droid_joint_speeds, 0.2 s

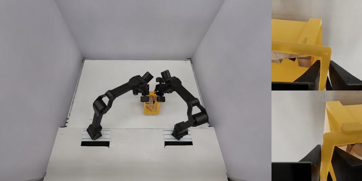R joints -31 88 64 -47 -20 109, 301 -145 127, 19 41 -89, -98 1 -21, 9. L joints 8 116 100 -49 6 -139, 297 -87 136, 19 -40 -90, 98 -1 21, 9. Camera -161 14 987, 48 -1 -87, 0 -100 1

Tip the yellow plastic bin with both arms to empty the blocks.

[0.12, 0.04, 0.23, 0.48, 0.28, 0.01, 1.00, 0.16, -0.14, 0.00, 0.29, -0.37, 0.42, 1.00]
